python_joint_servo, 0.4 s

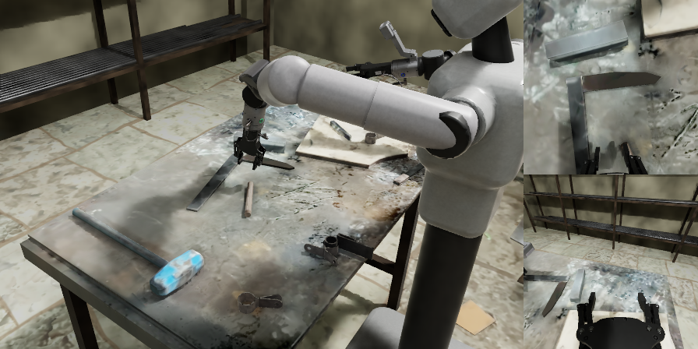R joints -4 10 34 -126 -2 45 50, 466 -323 235, 93 25 -25, 27 -96 2, 70. L joints -100 16 124 -69 -60 41 -36, 558 75 71, 22 -10 -97, -96 -18 -20, 38. Camera -186 1027 796, 50 -68 -54, -81 -59 0
right.servo_j([-0.075, 0.180, 0.596, -2.194, -0.029, 0.793, 0.879])
right.gripper.move(0.070)
left.servo_j([-1.749, 0.288, 2.165, -1.196, -1.042, 0.720, -0.628])
left.gripper.move(0.038)

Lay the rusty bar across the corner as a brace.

left.servo_j([-1.808, 0.378, 2.225, -1.271, -1.328, 0.898, -0.533])
